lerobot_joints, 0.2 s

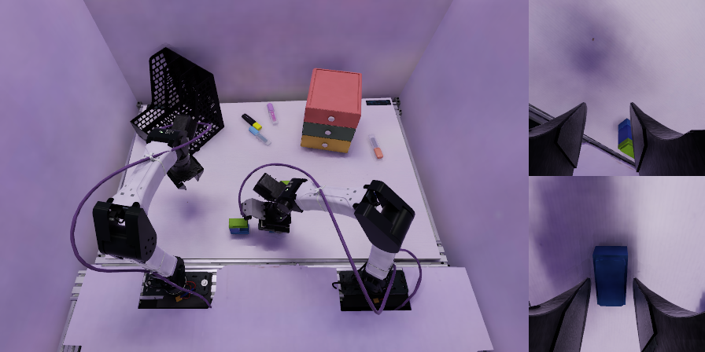R joints 56 102 65 -37 -11 -33, 181 -13 26, -1 33 -94, 100 0 -1, 43. L joints -11 88 78 -69 -15 -51, 285 268 149, 23 22 -95, 67 -74 -1, 44. Camera -185 8 952, 52 2 -86, 0 -100 -2
{"right_j1.pos": 55.5, "right_j2.pos": 101.5, "right_j3.pos": 64.5, "right_j4.pos": -37.1, "right_j5.pos": -11.1, "right_j6.pos": -32.7, "right_grip.pos": 52, "left_j1.pos": -10.7, "left_j2.pos": 87.9, "left_j3.pos": 78.1, "left_j4.pos": -69.0, "left_j5.pos": -14.5, "left_j6.pos": -50.7, "left_grip.pos": 53}

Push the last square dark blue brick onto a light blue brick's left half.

{"right_j1.pos": 55.5, "right_j2.pos": 100.4, "right_j3.pos": 66.1, "right_j4.pos": -39.7, "right_j5.pos": -11.1, "right_j6.pos": -32.6, "right_grip.pos": 52, "left_j1.pos": -10.7, "left_j2.pos": 87.9, "left_j3.pos": 78.1, "left_j4.pos": -69.0, "left_j5.pos": -14.5, "left_j6.pos": -50.7, "left_grip.pos": 53}
